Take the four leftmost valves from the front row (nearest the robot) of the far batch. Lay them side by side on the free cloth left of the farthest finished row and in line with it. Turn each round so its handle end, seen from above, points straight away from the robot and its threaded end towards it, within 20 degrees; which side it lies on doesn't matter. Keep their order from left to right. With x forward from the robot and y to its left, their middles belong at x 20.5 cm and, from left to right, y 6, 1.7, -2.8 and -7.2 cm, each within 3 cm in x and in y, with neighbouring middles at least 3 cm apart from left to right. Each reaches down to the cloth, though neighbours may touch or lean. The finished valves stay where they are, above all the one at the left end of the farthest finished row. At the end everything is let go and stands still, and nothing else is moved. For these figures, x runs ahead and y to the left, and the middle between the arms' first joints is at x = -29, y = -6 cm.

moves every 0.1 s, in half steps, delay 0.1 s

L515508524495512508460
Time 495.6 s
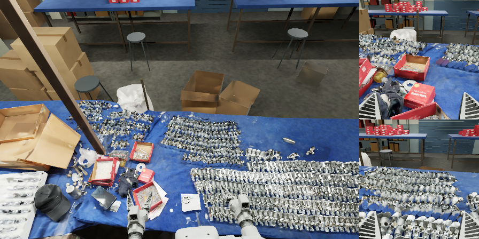C551 R566773352493537593600500507119e557722190 L435774339491539592600500510118e448720179

L529516549489526517460
L539512564489532521472
L541508568489532523500
L541508568489532523500
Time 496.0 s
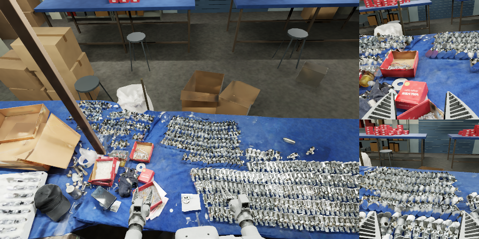C551 R566773352493537593600500507119e557722190 L441779347501546589599511493072e436733188

L541506568489532523500
L541506568489534523500
L538506567489534523500
L535510566489532523500
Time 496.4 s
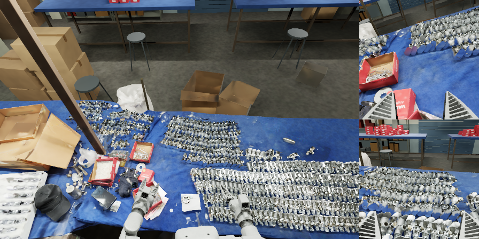C551 R566773352493537593600500507119e557722190 L450783359514555582592523469071e416748213

L537510565489532523500
L534508566489530523500
L530506568490530525500
L528504569490530525500
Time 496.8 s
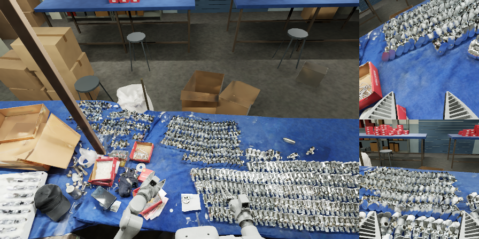C551 R566773352493537593600500507119e557722190 L460787370523566572578531446071e400748245

L526502569490530525500
L524502570490528525500
L521498573492526524500
L522492575492526524500e492396648
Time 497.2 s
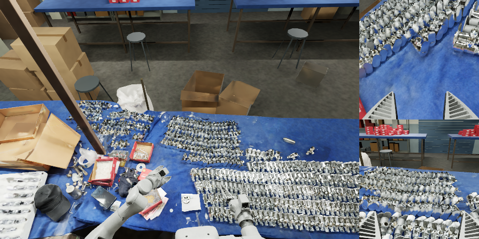C551 R566773352493537593600500507119e557722190 L470793379528576558558535426071e392735275

L525488578494528524500e507394643
L522474592498528524500
L531476589496528523500
L542476584495530521500
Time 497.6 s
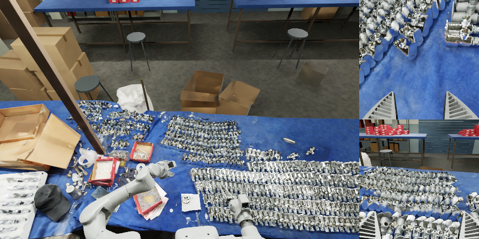C551 R566773352493537593600500507119e557722190 L476799388525587543534534412071e395718302

L550478582494530519500
L552484576494530519500
L557490571494532519500
L556492562494530517500
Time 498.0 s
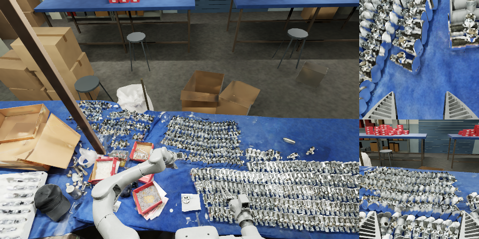C551 R566773352493537593600500507119e557722190 L485800400520593531509530405071e409704321

L548492553492524514500
L541494540493520511500
L526494524498512507500
L522498518498510507500
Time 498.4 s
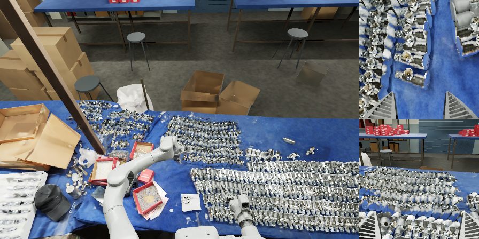C551 R566773352493537593600500507119e557722190 L493801409515596523492524403071e425696331

L517504517496510508500
L520500518498512505500e548472514
L516498515498510505500e543472512
L514490520500506504500
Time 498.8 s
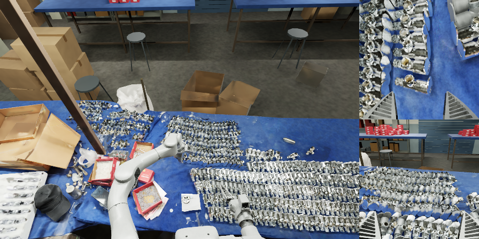C551 R566773352493537593600500507119e557722190 L495803410512597519485521403071e432694334

L515496511499506503500
L511500507499506503500
L509500507500506504500
L510500509500506504500e536480506
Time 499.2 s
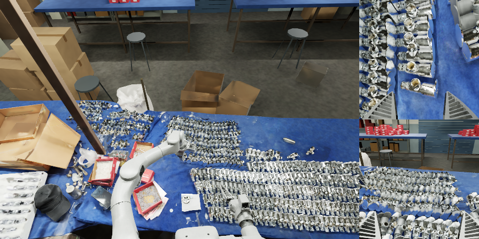C551 R566773352493537593600500507119e557722190 L498802413511598518481520404071e439691335

L509500507e531478503
L507490512
L503492507
hold
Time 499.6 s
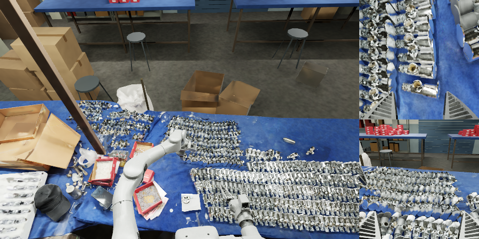C551 R566773352493537593600500507119e557722190 L499803414509598517478519404071e443689336

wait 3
L507528497498510501500
L513556495498518501500
L508546493498512501500
L502536495
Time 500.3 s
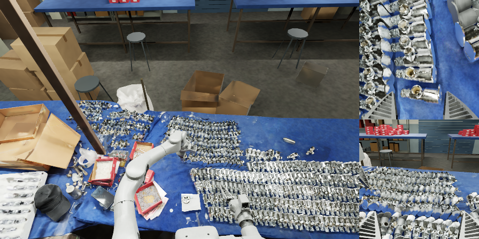C551 R566773352493537593600500507119e557722190 L500808414511598516472519406071e446691336

L500538500
L499538498
L500530496
L499518496
